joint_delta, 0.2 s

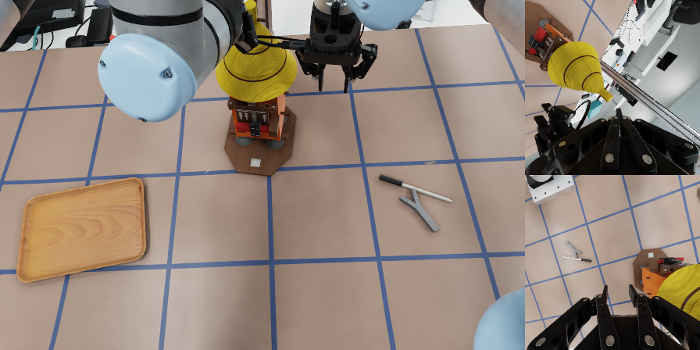R joints 101 -69 74 -92 -94 -154, 598 -141 271, -8 -8 -99, 26 96 -10, 45. L joints -112 -107 -66 -212 -98 49, 633 24 445, 88 -22 -43, 47 52 71, 0. Camera 166 -19 798, 42 4 -91, -3 -100 -5

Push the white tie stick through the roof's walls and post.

R499498520489488453499 L492447582447478524500
